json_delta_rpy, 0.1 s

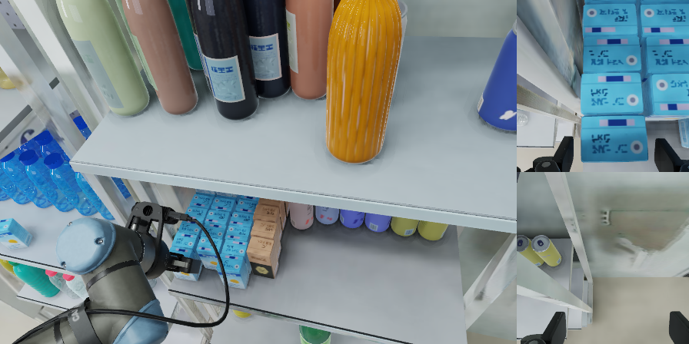R 377 -347 418, 48 -2 -88, -1 -100 2, 88. L 357 350 75, 40 -1 -91, -1 -100 0, 71. Camera 72 10 757, 61 26 -75, 25 -96 -12

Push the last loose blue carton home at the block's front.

{"left": {"position": {"x": -4.6, "y": 0.6, "z": 4.8}, "grip": 0.87}}
